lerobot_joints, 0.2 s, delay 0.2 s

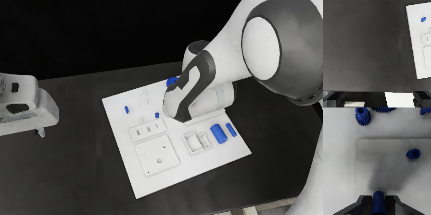R joints 4 23 2 -139 -4 162 44, 482 -192 44, 0 0 -100, 18 -98 0, 15. L joints 0 -38 0 -159 -1 120 44, 328 249 298, -1 -2 -100, 2 -100 2, 78. Camera -8 16 796, 57 -12 -81, -21 -98 0
{"right_j1.pos": 4.2, "right_j2.pos": 23.0, "right_j3.pos": 2.3, "right_j4.pos": -138.8, "right_j5.pos": -3.6, "right_j6.pos": 161.9, "right_j7.pos": 44.3, "right_grip.pos": 19, "left_j1.pos": -0.2, "left_j2.pos": -38.1, "left_j3.pos": 0.2, "left_j4.pos": -158.7, "left_j5.pos": -0.9, "left_j6.pos": 120.0, "left_j7.pos": 44.3, "left_grip.pos": 100}

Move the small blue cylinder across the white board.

{"right_j1.pos": 8.9, "right_j2.pos": 13.9, "right_j3.pos": 3.8, "right_j4.pos": -146.6, "right_j5.pos": -3.1, "right_j6.pos": 160.6, "right_j7.pos": 49.9, "right_grip.pos": 0, "left_j1.pos": -0.2, "left_j2.pos": -38.1, "left_j3.pos": 0.2, "left_j4.pos": -158.7, "left_j5.pos": -0.9, "left_j6.pos": 120.0, "left_j7.pos": 44.3, "left_grip.pos": 100}
